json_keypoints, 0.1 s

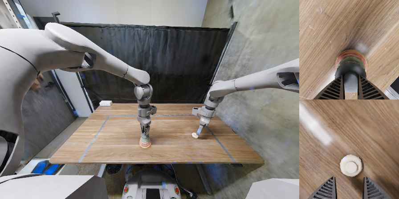R 358 -381 73, -1 0 -100, 75 -66 0, 48. L 298 64 125, 0 0 -100, -75 -66 0, 24. Base. Camera -117 29 643, 87 0 -49, 1 -100 1
{"right": {"points": [359.3, -380.6, 192.9, 332.5, -358.5, 73.1, 384.1, -403.4, 72.8]}, "left": {"points": [297.7, 63.1, 245.3, 281.1, 49.0, 125.3, 314.2, 78.1, 125.4]}, "base": [0.0, 0.0, 0.000]}

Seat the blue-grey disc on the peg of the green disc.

{"right": {"points": [363.1, -381.6, 190.9, 336.4, -359.8, 70.9, 388.5, -405.2, 71.0]}, "left": {"points": [297.3, 62.4, 244.0, 283.3, 50.3, 124.0, 311.1, 74.8, 124.0]}, "base": [0.0, -0.2, 0.000]}
